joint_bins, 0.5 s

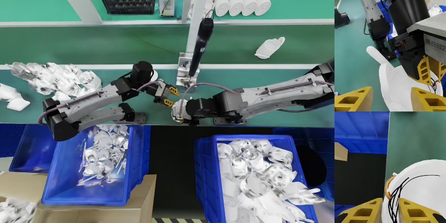R joints 96 69 48 -34 3 1, -28 -1 141, -2 57 -82, 100 7 2, 14. L joints -51 48 27 -8 54 35, 50 37 207, -30 -91 -29, -91 36 -19, 38. Camera -154 53 692, 28 3 -96, 2 -100 -3

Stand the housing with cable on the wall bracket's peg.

126 128 128 128 127 127 0 128 130 127 130 128 128 103
